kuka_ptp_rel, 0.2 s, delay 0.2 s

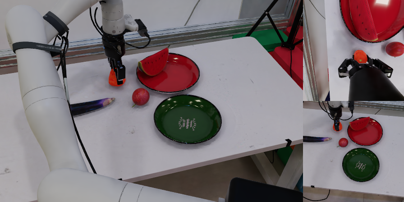R joints -144 -56 -23 -59 -70 -95 -30, 613 263 24, 0 1 -100, -79 -62 0, 59. Camera -278 -113 813, 70 19 -69, 26 -97 0

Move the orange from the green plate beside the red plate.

PTP_REL {A1 0.05, A2 0.43, A3 0.02, A4 -0.94, A5 -0.18, A6 0.54, A7 0.89}
GRIP(79.4)
